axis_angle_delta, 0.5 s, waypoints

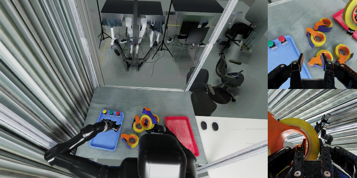R 377 -8 259, -6 88 48, -44 41 -80, 31. L 364 208 284, 47 -47 -75, -57 -80 15, 46. Camera -67 69 1284, 62 3 -78, 6 -100 2

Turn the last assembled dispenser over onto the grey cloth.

right position: 2.6 -5.9 -5.5; rotation: -0.68 -0.72 0.11 38.8; gripper: 0.0
left position: -0.8 6.1 -5.9; rotation: 0.70 0.07 0.71 14.8; gripper: 4.7
